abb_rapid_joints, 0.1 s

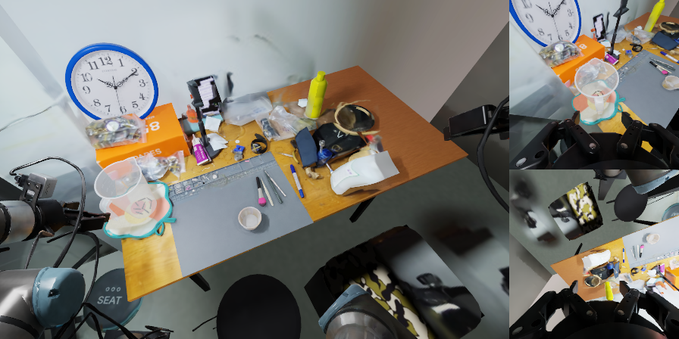R joints 46 -126 109 -95 -71 -42, 375 -364 439, 48 -1 -88, -2 100 -2, 88. L joints 95 -125 149 -145 -98 -160, 325 426 191, 51 -10 -85, -28 -96 -5, 88. Camera 71 -4 750, 58 3 -82, 4 -100 -2
T_ROB_R: MoveAbsJ [45.6,-126.4,109.4,-94.7,-70.8,-42.4], vmax, fine, tool0;
T_ROB_R: g_MoveTo 87.6;
T_ROB_L: MoveAbsJ [94.8,-125.0,149.4,-144.9,-98.4,-160.1], vmax, fine, tool0;
T_ROB_L: g_MoveTo 87.6;

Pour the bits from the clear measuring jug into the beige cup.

T_ROB_L: MoveAbsJ [95.1,-124.6,150.4,-146.6,-98.8,-162.8], vmax, fine, tool0;
